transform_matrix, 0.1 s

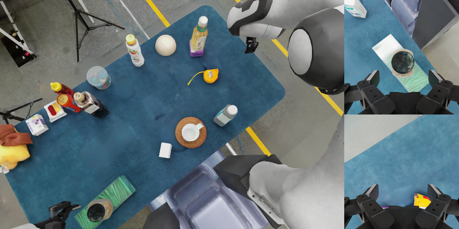R 506 -564 180, -1 -2 -100, -88 47 0, 85. L 283 374 275, -18 -29 -94, -84 54 -1, 85. Camera 276 -6 985, 17 -12 -98, -57 -82 0
right matrix: -0.468 -0.884 -0.008 0.506 -0.883 0.468 -0.022 -0.564 0.024 -0.003 -1.000 0.180; gripper: 0.085
left matrix: -0.510 -0.842 -0.178 0.283 -0.789 0.540 -0.292 0.374 0.342 -0.009 -0.940 0.275; gripper: 0.085

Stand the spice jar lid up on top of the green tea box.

done
